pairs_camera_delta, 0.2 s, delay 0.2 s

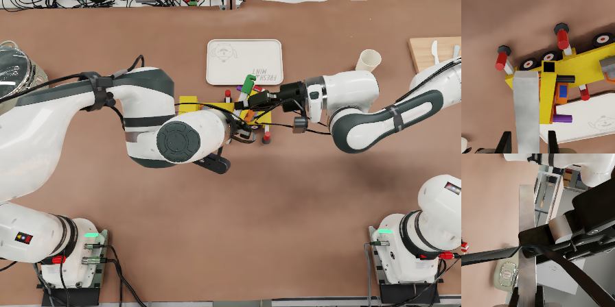R 24 -130 832, -98 14 15, -16 -7 -98, 15. L 7 -88 825, 25 -19 95, -91 -37 17, 34. Camera 1033, -1 -35 -94

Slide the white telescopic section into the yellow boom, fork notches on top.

R: grip=-15 | L: position x=-29 y=+5 z=-49 rotation rx=-7.2 ry=+3.5 rz=-6.4 grip=-1
